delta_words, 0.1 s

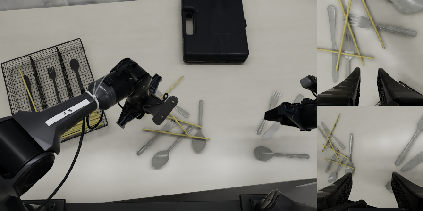R 325 704 245, -50 84 23, 85 52 -3, 59. L -30 743 282, 7 100 7, -60 10 -79, 25. Camera 849, 2 93 37, 100 -2 0

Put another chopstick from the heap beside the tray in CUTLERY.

R right 0 tipaway 0 open 1 L right 37 up 4 away 6 tipaway 1 cw 8 open 1
